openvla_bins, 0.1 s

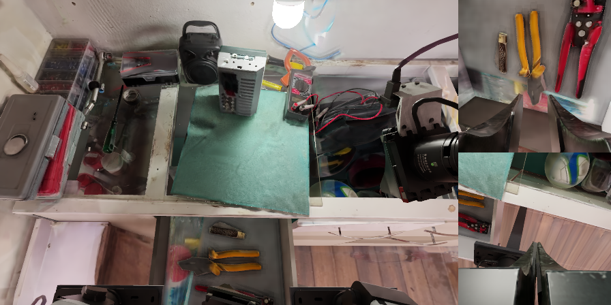R 255 51 409, -9 9 99, 97 -24 11, 0. L -4 293 513, 38 7 92, -6 100 -6, 29. Camera 568, 0 -41 -91

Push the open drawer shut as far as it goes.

128 128 128 128 128 128 0 128 138 121 127 126 128 65
